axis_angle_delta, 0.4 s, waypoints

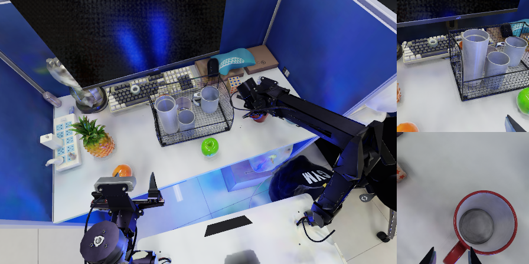R 455 -233 134, 50 -43 -75, -65 -76 0, 24. L 225 251 279, 93 -21 -30, -22 -98 2, 87. Camera 67 120 773, 44 -11 -89, -24 -97 0

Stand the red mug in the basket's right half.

right position: -0.1 -0.1 0.1; rotation: -0.92 -0.24 -0.32 0.3; gripper: 2.4
left position: 0.2 0.0 -0.2; rotation: 0.61 0.79 0.01 0.6; gripper: 8.8
